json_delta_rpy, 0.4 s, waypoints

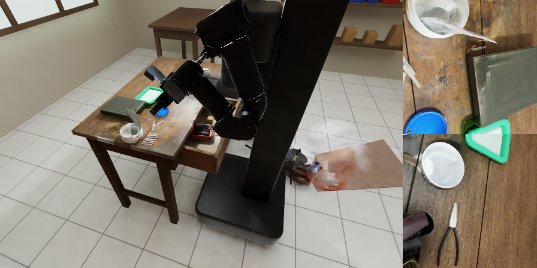R 283 -289 140, 63 21 -75, 21 -97 -9, 92. L 292 209 140, 63 -14 -76, -15 -99 6, 93. Camera -142 873 687, 24 -70 -68, -95 -32 -1

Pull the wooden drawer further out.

{"right": {"position": {"x": -79.5, "y": 45.8, "z": -58.2}, "rotation": {"roll": 1.9, "pitch": 13.0, "yaw": -2.0}, "grip": 0.70}, "left": {"position": {"x": -76.4, "y": -23.0, "z": -62.1}, "rotation": {"roll": -2.6, "pitch": 15.7, "yaw": -0.5}, "grip": 0.67}}
